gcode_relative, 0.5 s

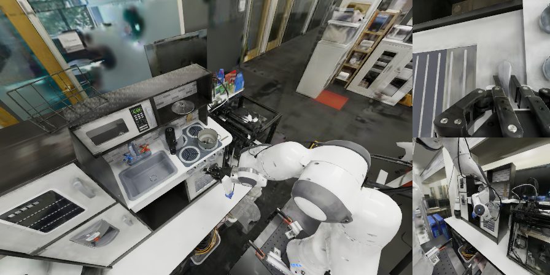R 608 100 138, 82 47 -32, 36 -1 93, 18. Camera 222 411 987, 52 -43 -74, -64 -77 -1

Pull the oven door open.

G91 G1 X-54.7 Y-19.8 Z0.1 A-3.5 B-2.2 C11.3 S0.2
